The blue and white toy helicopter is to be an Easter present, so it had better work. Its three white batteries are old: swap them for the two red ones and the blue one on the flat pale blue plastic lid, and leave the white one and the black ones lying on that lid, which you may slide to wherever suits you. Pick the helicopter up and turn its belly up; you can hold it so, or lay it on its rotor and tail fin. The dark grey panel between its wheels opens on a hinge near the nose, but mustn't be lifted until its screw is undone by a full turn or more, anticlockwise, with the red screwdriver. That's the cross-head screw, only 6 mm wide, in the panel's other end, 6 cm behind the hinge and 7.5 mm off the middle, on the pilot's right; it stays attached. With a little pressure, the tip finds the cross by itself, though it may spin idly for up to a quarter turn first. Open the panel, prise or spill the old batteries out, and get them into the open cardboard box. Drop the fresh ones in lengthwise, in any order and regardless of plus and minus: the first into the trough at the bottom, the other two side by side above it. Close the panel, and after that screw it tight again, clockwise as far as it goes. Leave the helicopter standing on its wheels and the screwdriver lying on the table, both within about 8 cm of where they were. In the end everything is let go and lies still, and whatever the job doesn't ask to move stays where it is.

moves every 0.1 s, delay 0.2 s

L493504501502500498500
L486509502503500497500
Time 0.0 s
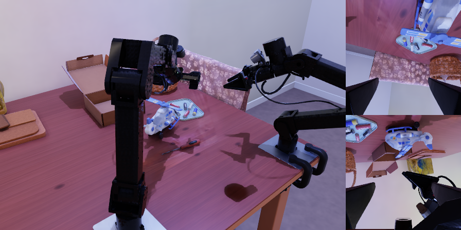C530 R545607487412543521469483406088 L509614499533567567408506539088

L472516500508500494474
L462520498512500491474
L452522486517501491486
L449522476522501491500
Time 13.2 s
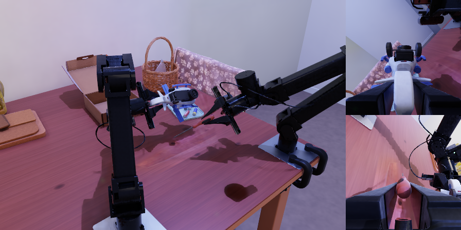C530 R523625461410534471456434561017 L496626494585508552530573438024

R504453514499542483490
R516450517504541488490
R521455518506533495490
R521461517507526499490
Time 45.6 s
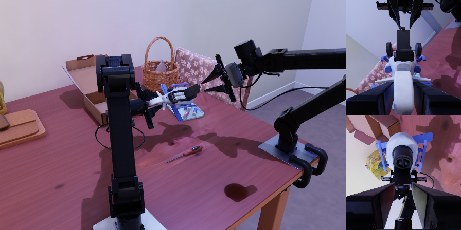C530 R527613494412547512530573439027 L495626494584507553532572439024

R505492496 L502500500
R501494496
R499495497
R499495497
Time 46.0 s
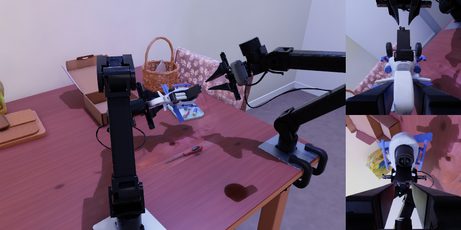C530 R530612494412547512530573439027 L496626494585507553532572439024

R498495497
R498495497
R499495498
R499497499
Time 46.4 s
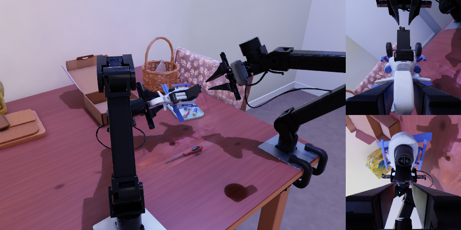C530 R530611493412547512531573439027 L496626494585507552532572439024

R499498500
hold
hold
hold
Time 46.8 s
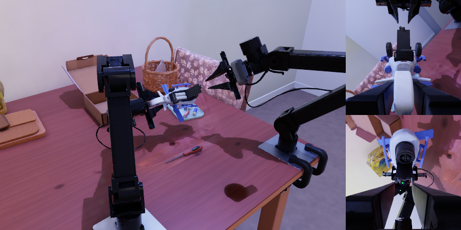C530 R530610493412545511530573439027 L496626494585507552532572439024

L494498502499497500490
L489496504498494500490
L476491509495485500490
L466489513494478499490
L453488516492471497490
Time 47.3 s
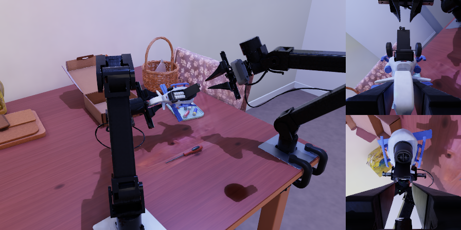C530 R530610493412545511530573439027 L492625495581509558536571439024

L445488517490466496490
L439488518491463495490
L437490518492462494490
L436493518493462493490
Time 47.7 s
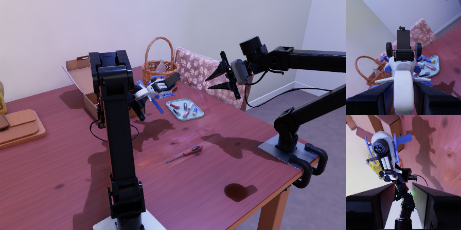C530 R530610493412545511530573439027 L476620500558513580556565449024

L435493517494461492490
L435492517497461492490
L434491516499461492490
L442493512501465494490
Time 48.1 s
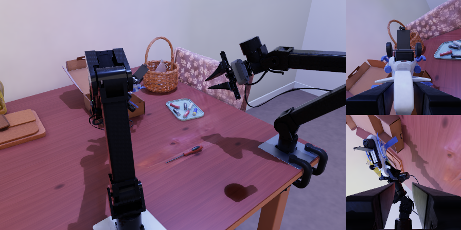C530 R530610493412545511530573439027 L451619507511520597581555479024

L449497508502469494490
L464497505502478496490
L474495504503484497490
L487494503503492499490
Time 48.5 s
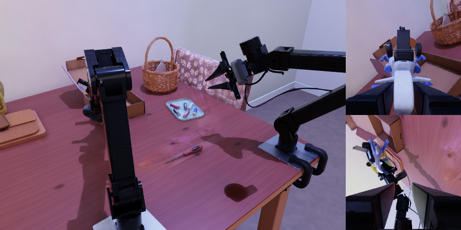C530 R530610493412545511530573439027 L434619511479521595586550508024

L493494501503496500490
L496493500502497500490
L496492500503498500490
L497493500503498500490
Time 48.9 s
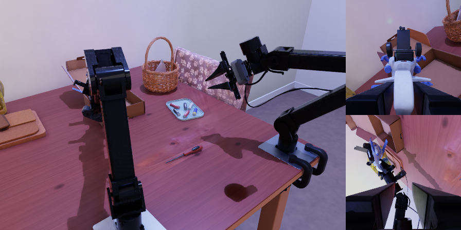C530 R530610493412545511530573439027 L430620511471522593586549515024

L497492500503498500490
L497493500
L498495500
L499496500
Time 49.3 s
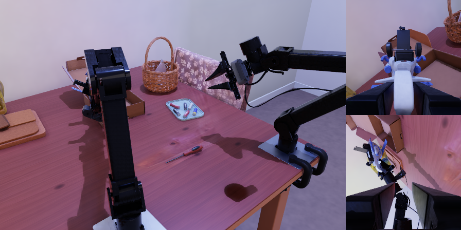C530 R530610493412545511530573439027 L430619511470521593586548517024

L499497500
hold
hold
hold
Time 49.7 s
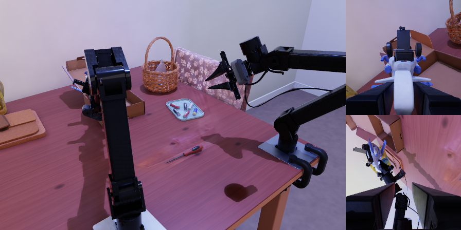C530 R530610493412545511530573439027 L429618512470520593586548518024

hold
L498499500498501505490
L497497500497502510490
L495495499493504522490
L493494499490506530490
L492499499487507537490
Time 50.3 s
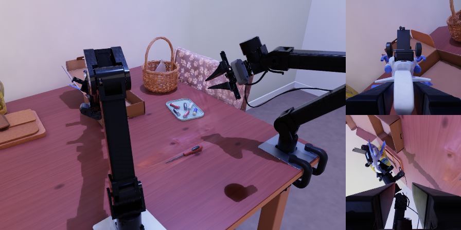C530 R530610493412545511530573439027 L428616511468519593579559515024

L493505500485508541490
L495518501485508539490
L496529502487508536490
L498532501488507533490
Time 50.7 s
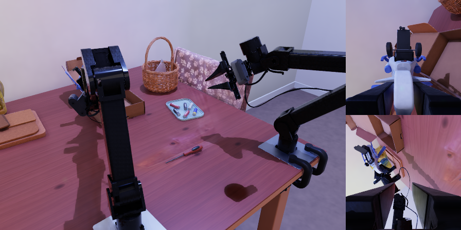C530 R530610493412545511530573439027 L424615511467518593550586501024

L500529500489507531490
L502515502489507532490
L504506503489507533490
L507498505489507533490
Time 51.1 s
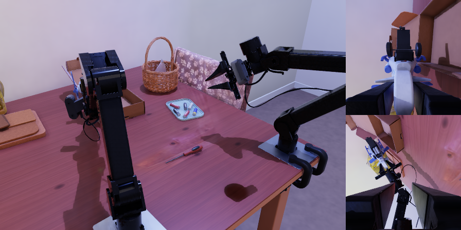C530 R530610493412545511530573439027 L423625511468519593513598485024

L509494507489507534490
L511494508488506534490
L512496508488506534490
L515500508488506534490
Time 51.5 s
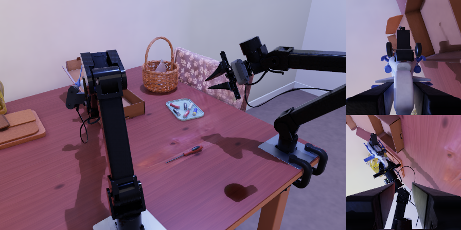C530 R530610493412545511530573439027 L425623513469518593472592473024

L515505508487506534490
L515510508487506534490
L515512508487506533490
L514513507488504528490
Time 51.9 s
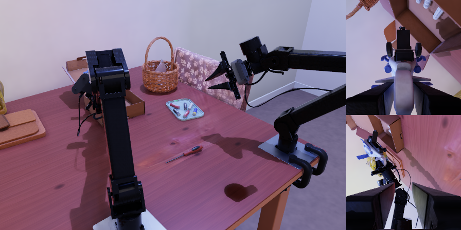C530 R530610493412545511530573439027 L431620517469516594432565467024

L512511506490504523490
L507510503493502516490
L504510501494501510490
L502508500496501505490
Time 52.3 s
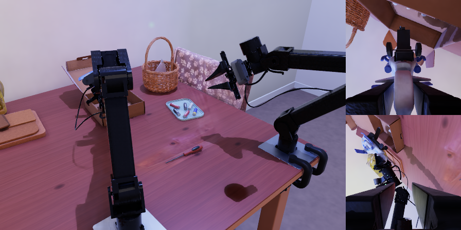C530 R530610493412545511530573439027 L435622520470517594416541465024

L502507500497501502490
L502508500
L501508500
L501508500
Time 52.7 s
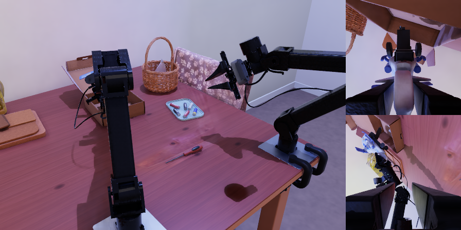C530 R530610493412545511530573439027 L435622520469517594413535465024

L502507500
L501506500
L501504500
L501503500
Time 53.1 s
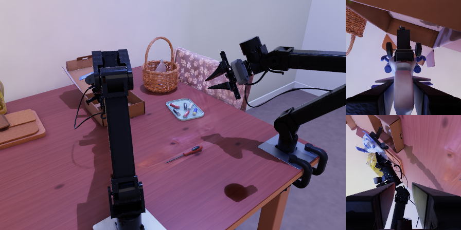C530 R530610493412545511530573439027 L435623520469518593413534465024

hold
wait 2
R498503504496503498500 L499493499501500498490
R496506508492505495500 L498486499502499496490
R492515519484512489500 L494471497504498490490
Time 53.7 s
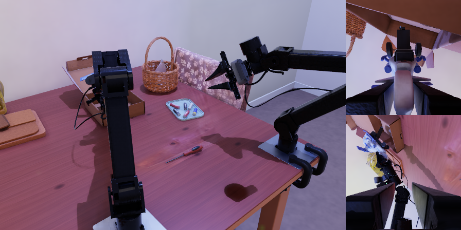C530 R530610493412546511530573438027 L435624520469519593413534464024

R489521526478517485500 L490458495506497484490
R488526532474522482500 L485458492509495474490
R487527533472524480500 L483465489511494465490
R488528534473527480500 L482480487513493456490
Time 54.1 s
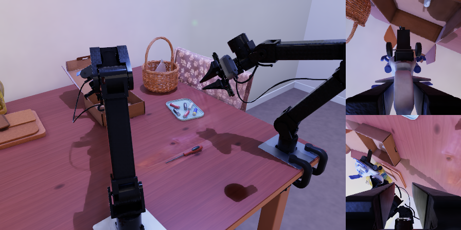C530 R526615500421560512528554421027 L433613519469518593419547464024

R489529533474529479500 L482488486514493450490
R489528532476531479500 L496495490513500450490
R489528532478531479500 L510499493512507452490
R490528531480532478500 L533506496508519457490
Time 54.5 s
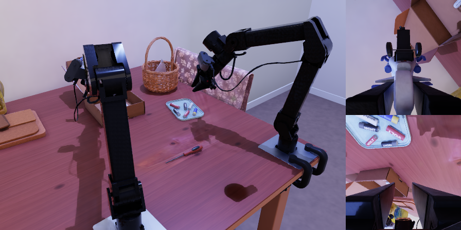C530 R519625514444582511507519402027 L426606514470519594459586470024

R491528531482533478500 L547508495506527462490
R493527529485533478500 L555507489504532465490
R494526527487532478500 L556507483501533466490
R496524523490528480500 L554508474496534467490
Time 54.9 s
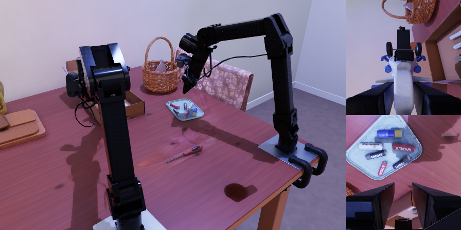C530 R511635528474596507465497406027 L441609512508517598508598482024

R498523520491524481500 L552508468493535469490
R499522515494518486500 L547507462491534472490
R500523510496512489500 L543507458489532474490
R501519505498506493500 L531504465490525481490
